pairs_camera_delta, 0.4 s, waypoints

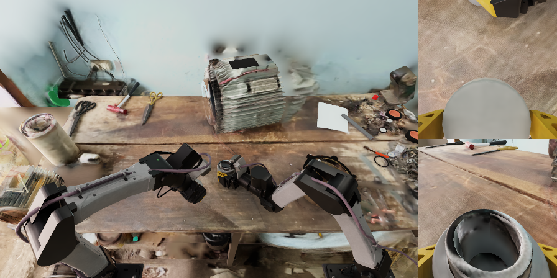R 70 122 921, -70 -39 60, 69 -56 46, 67. L -55 169 778, 31 37 88, 69 55 -47, 65. Camera 820, -2 -64 -76

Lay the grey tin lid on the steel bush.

R: position x=+14 y=+8 z=-11 rotation rx=+0.1 ry=+0.5 rz=+0.1 grip=+27 | L: position x=+0 y=+0 z=+0 rotation rx=+0.0 ry=+0.0 rz=+0.0 grip=-41
